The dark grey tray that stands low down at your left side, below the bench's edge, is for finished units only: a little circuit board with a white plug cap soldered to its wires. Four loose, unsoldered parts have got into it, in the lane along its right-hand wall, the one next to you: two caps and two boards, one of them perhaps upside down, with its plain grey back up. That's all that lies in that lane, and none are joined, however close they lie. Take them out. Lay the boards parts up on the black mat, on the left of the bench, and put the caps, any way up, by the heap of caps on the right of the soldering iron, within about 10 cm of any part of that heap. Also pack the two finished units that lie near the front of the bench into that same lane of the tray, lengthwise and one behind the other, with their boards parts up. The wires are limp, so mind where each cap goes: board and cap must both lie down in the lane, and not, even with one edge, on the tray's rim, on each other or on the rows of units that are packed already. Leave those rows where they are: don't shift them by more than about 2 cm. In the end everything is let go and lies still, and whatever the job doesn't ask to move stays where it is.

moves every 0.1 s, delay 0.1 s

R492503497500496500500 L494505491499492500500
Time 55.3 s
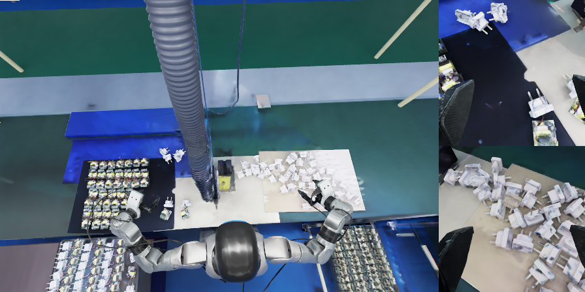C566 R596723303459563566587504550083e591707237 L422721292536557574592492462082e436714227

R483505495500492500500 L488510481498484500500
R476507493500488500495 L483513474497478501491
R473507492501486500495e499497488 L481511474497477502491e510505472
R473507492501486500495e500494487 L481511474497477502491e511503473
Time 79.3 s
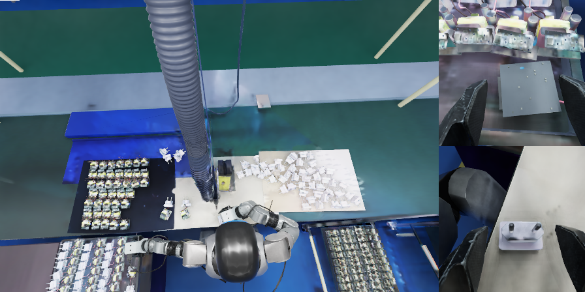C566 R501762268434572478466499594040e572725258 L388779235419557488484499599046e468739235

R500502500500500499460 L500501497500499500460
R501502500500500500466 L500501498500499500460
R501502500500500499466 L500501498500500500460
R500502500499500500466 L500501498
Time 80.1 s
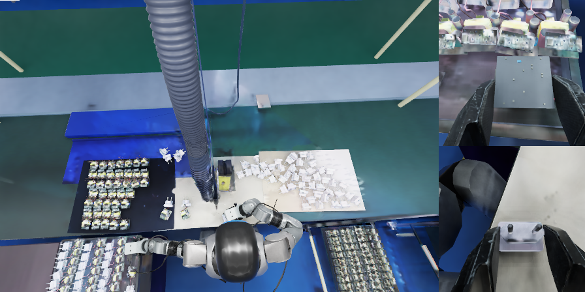C566 R508756270435573478466499594035e576722258 L389772235419557487484499599046e470739235

R499493500 L503486500
R500496500 L503489500
R500497500 L503491500
R500497500 L503492500
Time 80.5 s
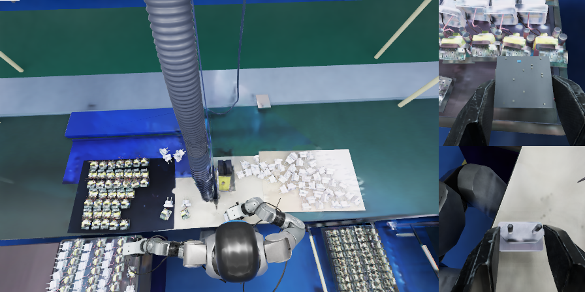C566 R508755270435572477466499594035e577721259 L390768235419557487484499599046e471739235

L502492500
L502493500
L502496500
L501499500
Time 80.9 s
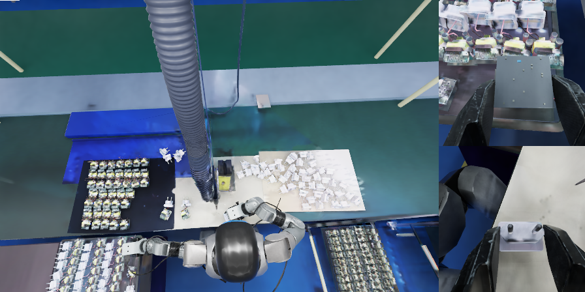C566 R508755270434572477466499594035e578721259 L390766235419557487484499599046e471739235

hold
hold
hold
hold
hold
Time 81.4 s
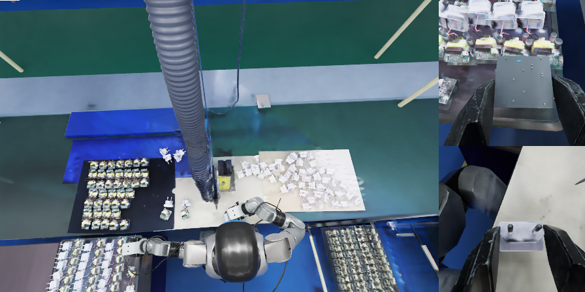C566 R508755270434572477466499594035e578721258 L390766235419557487484499599046e471739234

hold
L497489504495505500490
L494478508489511499490
L494473512484516500490
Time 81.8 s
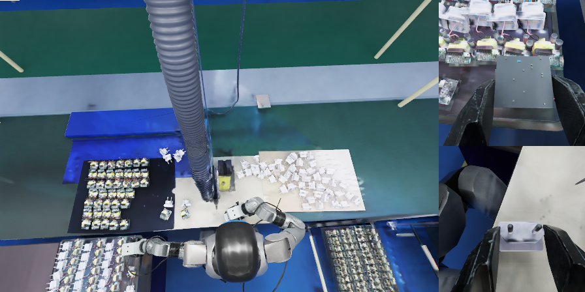C566 R508755270434572477466499594035e578721258 L389763235419557489488503599046e470739233

L494474513483517502490
L498482510483516504490
L498485509483515506490
L500487508482514508490
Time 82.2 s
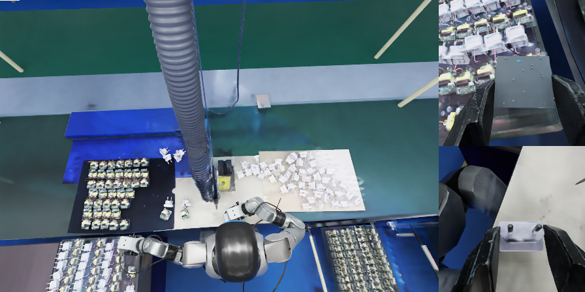C566 R508755270434572477466499594035e578721258 L388757239416553494507523597046e467738227

L499487508483514509490
L499487507483514510490
L500489505483514510490
L500489506483514511490
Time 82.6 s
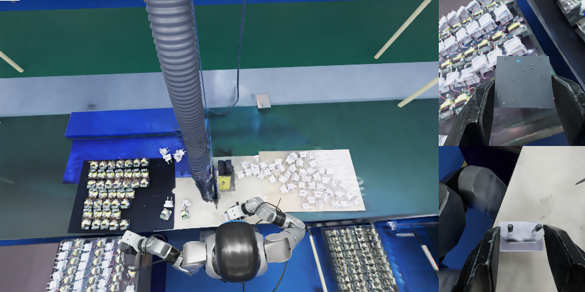C566 R508755270434572477466499594035e578721258 L389754241411545498520543588045e468736220

L500490506484514511490
L500491505484513511490
L500491504483513511490
L500492503483513512490
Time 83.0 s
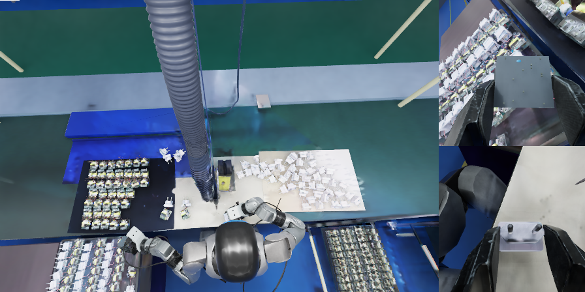C566 R508755270434572477466499594035e578721258 L391752243407536506528561574045e469733214

L500490504483513512490
L500491503483513512490
L500490503483513513490
L500491502483513513490
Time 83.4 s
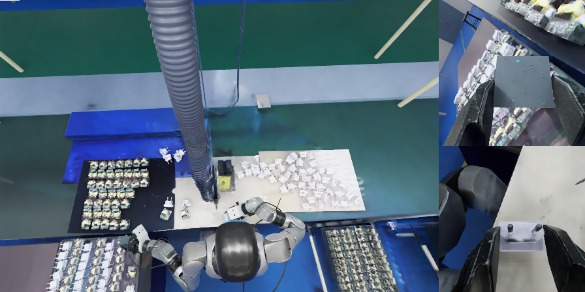C566 R508755270434572477466499594035e578721258 L392751245405526517531579553045e468730208

L500492502483513513490
L500492502483512513490
L500492501482512513490
L501492501482512513490
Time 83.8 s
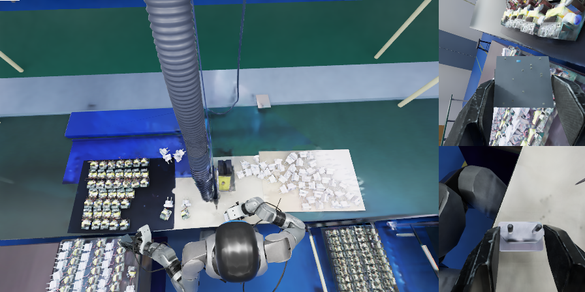C566 R508755270434572477466499594035e578721258 L394750247406519527528589535045e467727204

L501492501482512513490
L501493501483512513490
L500493501483512514490
L501493501483512514490
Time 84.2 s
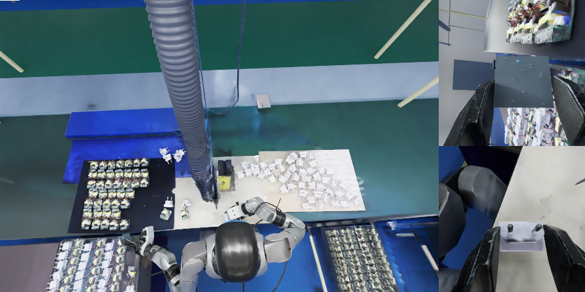C566 R508755270434572477466499594035e578721258 L395750248409514538520597512045e465723201

L501493501483512514490
R507494503 L501494500483512514490
R515487506501501500490 L501494500483512515490
R520482509 L501495501483512515490
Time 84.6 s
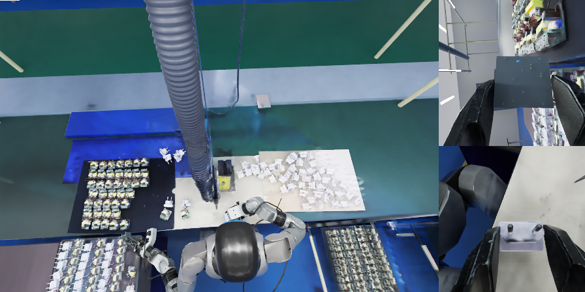C566 R510753271435572478467499594035e579719258 L397749249414510550507599492045e463719199

R520480509 L501494501483511515490
R518484515500503501490 L501495501484511516490
R518489519500506501490 L501495500484511516490
R517493524500509501490 L500495500484511517490
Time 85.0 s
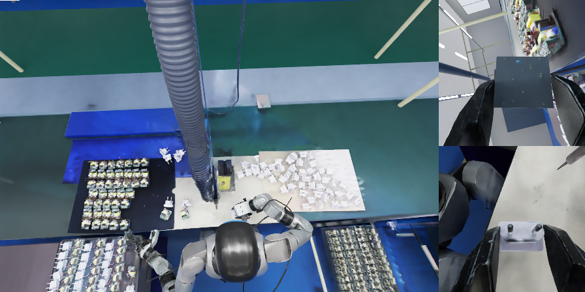C566 R517747276433572480470499595035e584715257 L400749251423508563487595473045e460716198

R519495525500510500490 L501495500484511517490
R516497526500511500490 L501496501484510518490
R514500526500511500490 L501496501484510518490
R512502527500511500490 L501497501485510519490
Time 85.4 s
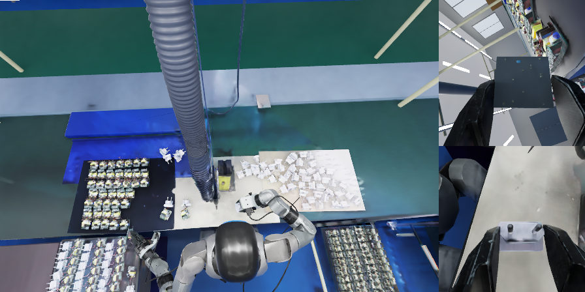C566 R522747284432572488481499598035e585714256 L401750253431506572467586461045e457715198

R512503527500512500490 L501497502486511519490
R511502527500512500490 L502498502486510519490
R511502527501512500490 L502497504487511520490
R511502527501512500490 L503498505488510521490
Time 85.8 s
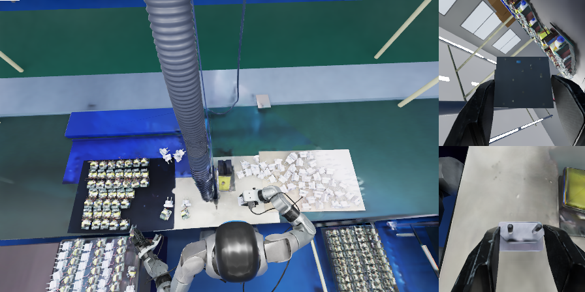C566 R525748292431572496494500600035e584714257 L403751255441506580446571455045e455715199

R511502527501512500490 L503498505489510521490
R511504528501511500490 L504499505489510521490
R511506527501510500490 L503500506490511522490
R511508526501510500490 L504501507491511523490
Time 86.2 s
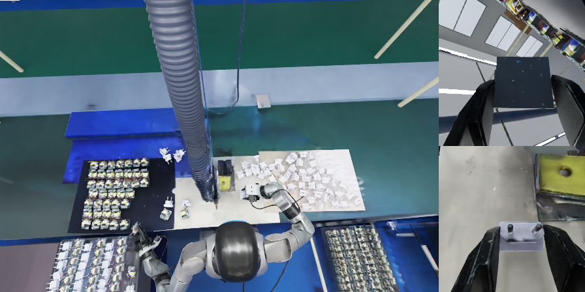C566 R528750299430572502504501600035e583715258 L405752257450504587429555456045e454716202

R512508526501510499490 L504501506491510523490
R510511522501508499490 L504501505490510522490
R508514517501505499490 L504501506490510522490
R506518512 L504503507491510522490
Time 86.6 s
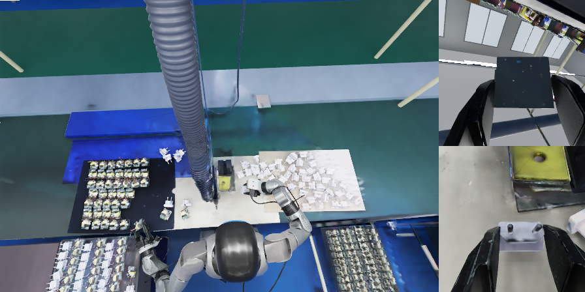C566 R530754305431572508512501599035e582716259 L407753261461502592413533463045e452719206

R505519511 L505504507491511522490
R505515509 L505508506491510521490
R503511507 L504510505492508519490
R503507505 L502510504494506515490e493507519
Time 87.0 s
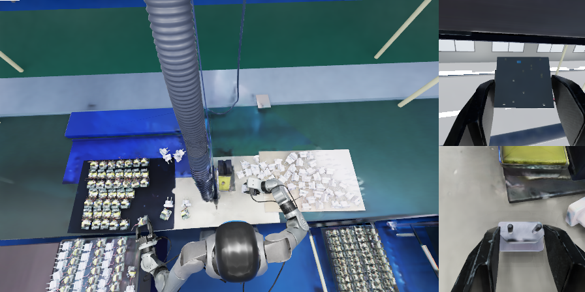C566 R531760307431572508513501599035e580718260 L410756265475503597404508475045e450722211

R502506505 L500511499495503509490e494505516
R502504505 L496509496497499505490
R501503504 L494509494499497503490
R501503504 L495507496499498503490
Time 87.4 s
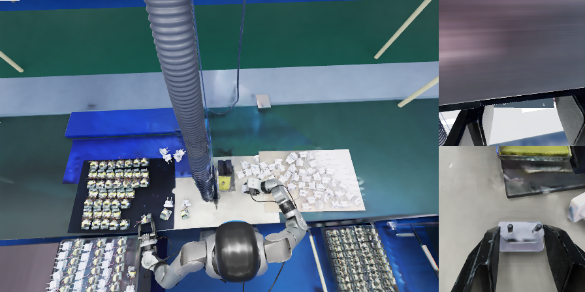C566 R531762307431572508513501599035e579718260 L411760267478504598402503478045e450725217

R501503504 L494508495499497502490
R501503504 L493506495499497503490
R501502504 L493504495499497502490
R501501504 L492501494499497503490
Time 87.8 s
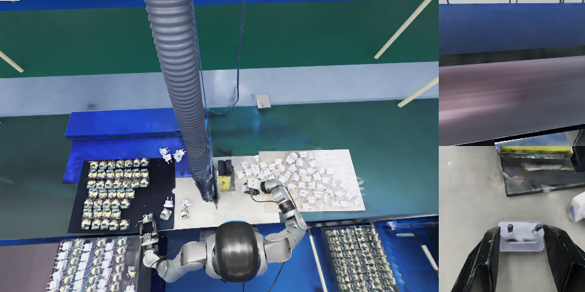C566 R531762307431572508512501599035e579719260 L411762267478504598402503478045e450728220

R501501504 L493500494499497502490
R501501504 L493500494499497502490
R501501504 L494499495499497502490
R502501503 L494500495499497502490
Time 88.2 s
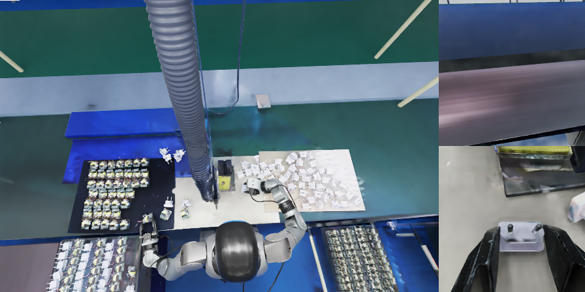C566 R531762308431572508512500599035e579719261 L411762267478504598402502478045e451728221

R501501502 L496500496
R501501502 L497500497
L498500499
hold
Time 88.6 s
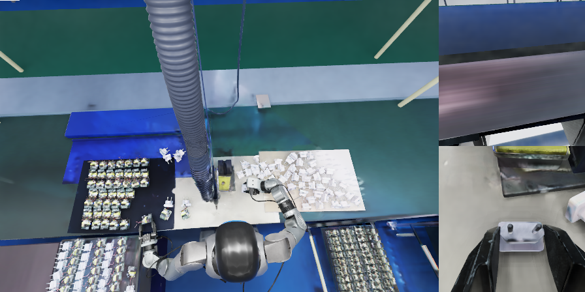C566 R531762308431572509512500599035e578719261 L410762266477504597403500477045e451728221

hold
hold
hold
R501501500500501500524 L500500500500500499522
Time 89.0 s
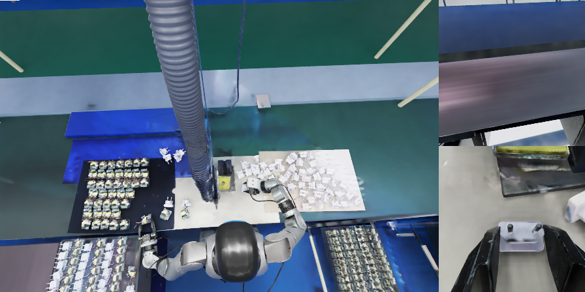C566 R531762308431572509513500599036e578719261 L410762266476504597403500476046e451728221

R501500500500501500524 L500500500500500499522
R501500499500500500520 L501500500500500500519
R498498497
R498497498
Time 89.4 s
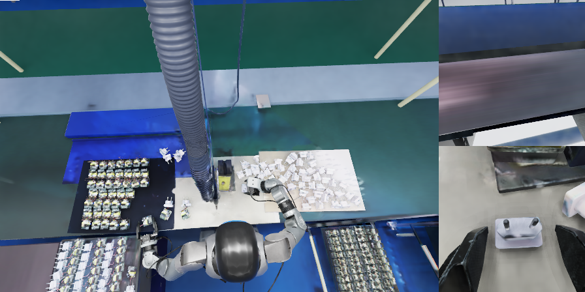C566 R532763308432573510514500599057e578719261 L409762265476504597403501476066e451728221

R498498499
R499498499
R500496500 L501490500
R500493500 L500479500
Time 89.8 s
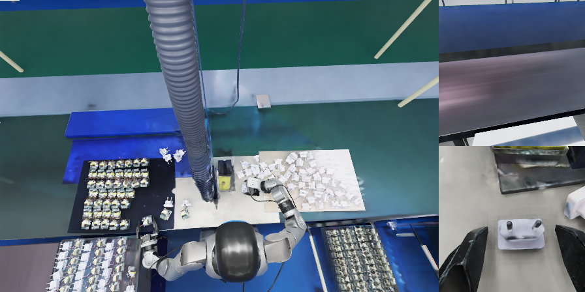C566 R532763308432572509513500599057e579719261 L409761264474505596403500474066e450726218

R501491501 L501470500502500495500
R501490501 L500467500505496490500
R501490501 L497477497507492484500
R501490501 L495485497509489482500
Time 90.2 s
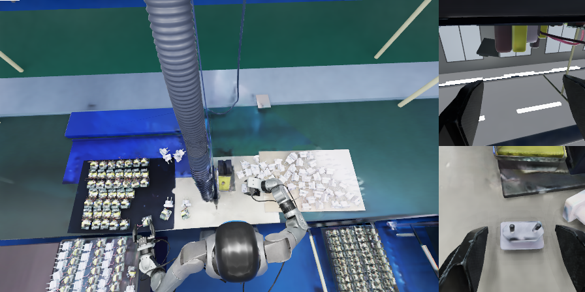C566 R532760308432572509513499599057e580718261 L409752262472507596405509472066e447717208

R502490502 L489492494509487481500
R502490502 L489494491508487481500e499489493
R502486501 L488496490508487481500e499489493
R503482501 L489497491507487481500
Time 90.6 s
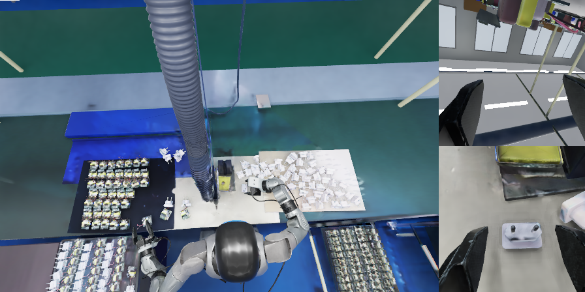C566 R532757307432572509513500599057e581716260 L407750260459505591414533460066e448712204

R504477500 L490498490507487480500
R504474499501500501500 L490497491507487481500
R502475495501498502500 L489495492508487482500
R500479491500497502500 L490496491508488482500
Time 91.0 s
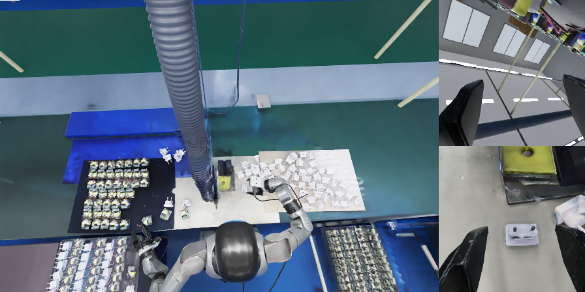C566 R533749307431572508511499599057e583714260 L405750257448509585431554451066e448709202

R497486485500495502500 L490496490508487481500
R495491480500494503500 L490497490509487481500
R493493478501493503500 L491497491510487482500
R493493478501492503500 L491497490510487483500
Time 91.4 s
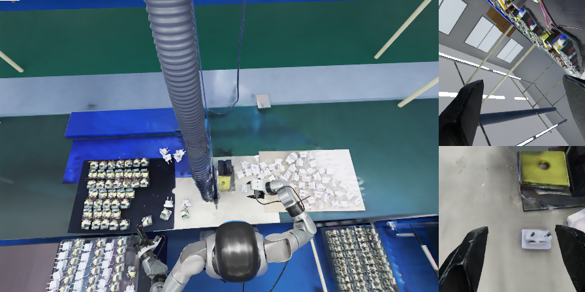C566 R532746298428570502503501600057e586712256 L403749253437515576456574449066e449706199

R492494478501492503500 L491497490510487483500
R492496477501492503500 L491497490510487483500
R492497476501492504495 L492497490511487484500
R492497476501491503495 L492497489511487484500
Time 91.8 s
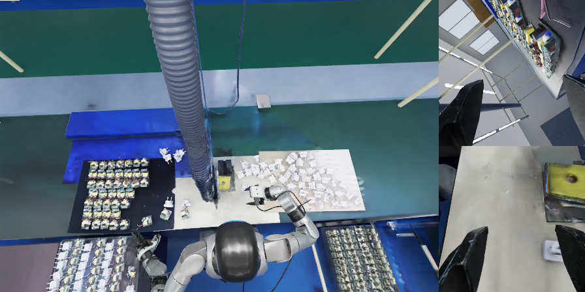C566 R529745291426567495494501600056e587712253 L401749251430520569477585452066e451704197

R492497477501491503495 L492497489512486485500
R492497477501492503500 L492497489512486485500
R492499475500492503500 L493497489512486486500
R492499475500492503500 L493497489512486486500
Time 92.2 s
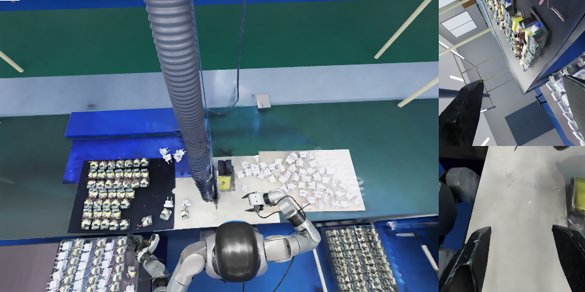C566 R527744282424564488484500599052e588712249 L400749247424525559501592462066e453704195

R495499484501494502500 L493497489513486486496
R498500492500497501500 L493497489513486487500
R500501498 L493497489513486487500
R501502499 L493497488513486488500
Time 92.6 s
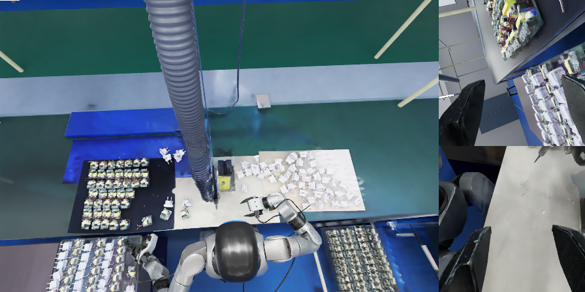C566 R525743278423562485479499598052e588712248 L398750244419531550523595477063e456705194

R501502499 L493497489513485488500
R501502499 L494497489514485488500
R501502499 L493496490514485489500
R501502499 L493497489514485489500
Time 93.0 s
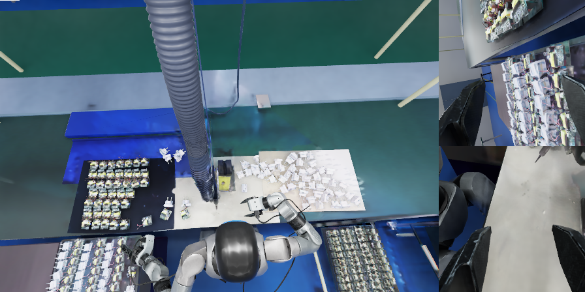C566 R525743278424562484479499598052e588712247 L397750240417538540540591497063e458707193

L493497489514485490500
L494497488514484490500
L494497488513484490500
L494497488513484490500
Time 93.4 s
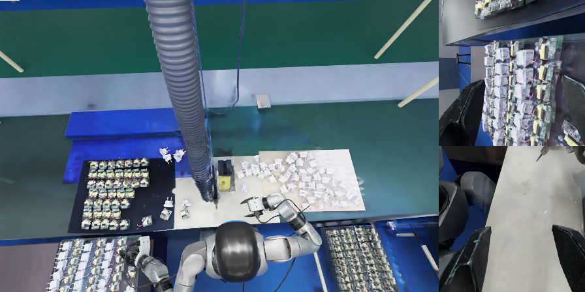C566 R525743278424563484479499598052e588712247 L396751236416545531552584519063e461709193

L493497488513484491500
L494497487514484491500
L494497487514484491500
L494497487514484491500
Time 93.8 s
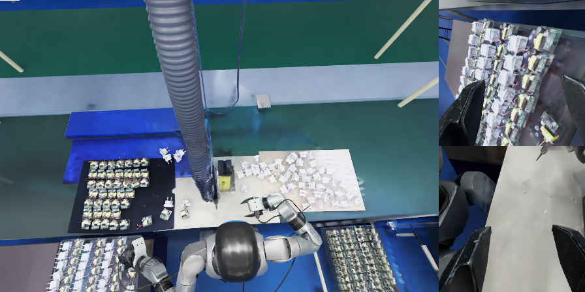C566 R526744278424563484479499598052e588712247 L394753232418552523557571541063e462712194

Re502496502 L494498487513483491500
Re502496502 L494498486513483491500
L494499484513483491500
R498498501 L494500484513483491500
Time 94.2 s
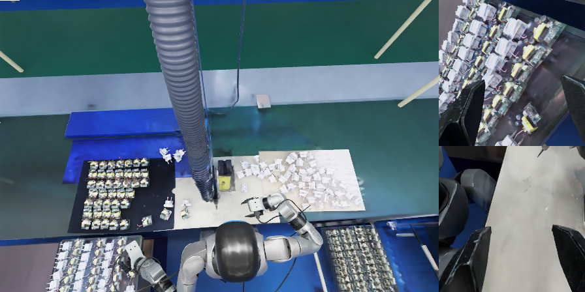C566 R526744278424563484479500598052e589711247 L393754229422560516555556562063e463715196

R499498501 L495501483513482491500
L495501483513482491500
L496502482512482491500
L496502482512482491500
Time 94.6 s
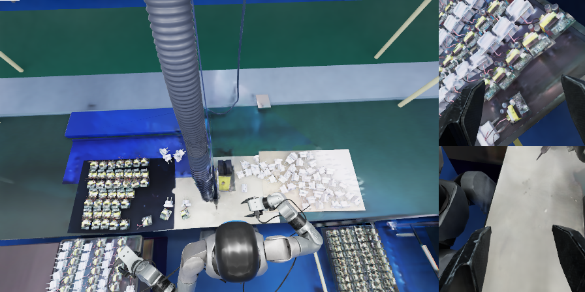C566 R526744278424563484479500598052e589711248 L392756224427568511547538579063e463717198

L497503482512482492500
L497504482512482493500
L497506482512481493500
L499509480512480493500
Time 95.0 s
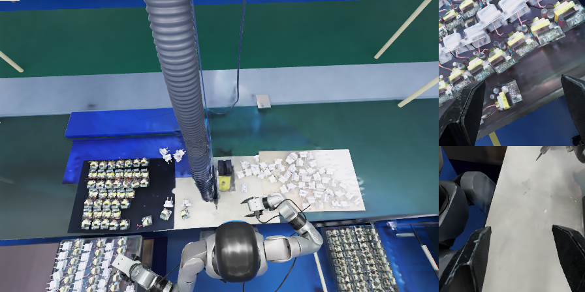C566 R526744278424563484479499598052e589711248 L392760219434575507533521592063e462720200

L500510480511481494500
L499508482509484496500
L499507485507487497500
L499502489504491498500
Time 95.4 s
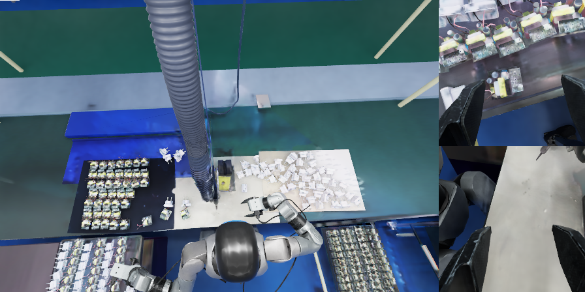C566 R526744278424563484479499598052e589711248 L392765213440580504516507599063e461723203

L499501491503492499500
L499501491503492499500
L497501492504492500500
L498502491504492499500
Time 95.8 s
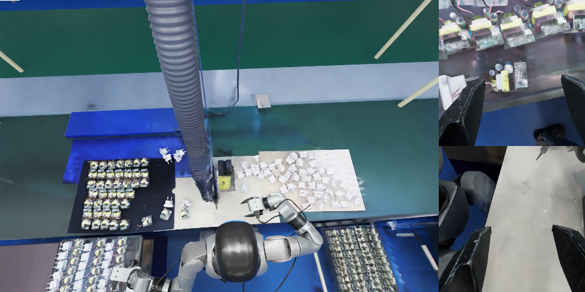C566 R526744278424563484479500598052e589711248 L393767212442581502509504600063e461724204

L498501491504492499500
L498500492503494500500
L497497495502496501500
L496496498
